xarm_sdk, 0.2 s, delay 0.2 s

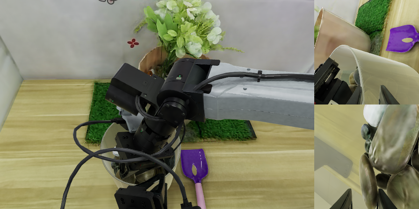R 125 132 119, -25 41 -88, 31 -82 -48, 28. L 90 70 142, 78 -45 -43, -56 -23 -79, 19. Camera -38 96 557, 61 -5 -79, -5 -100 3
right.set_servo_cartesian([125.2, 131.9, 118.9, -151.5, 4.6, 23.0])
right.set_gripper_position(240)
left.set_servo_cartesian([90.4, 70.2, 142.3, -118.4, -25.5, -106.5])
left.set_gripper_position(161)

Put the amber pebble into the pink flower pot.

right.set_servo_cartesian([124.1, 135.0, 104.1, -152.1, 5.0, 23.0])
right.set_gripper_position(238)
left.set_servo_cartesian([93.3, 72.6, 141.2, -117.7, -23.9, -106.3])
left.set_gripper_position(129)
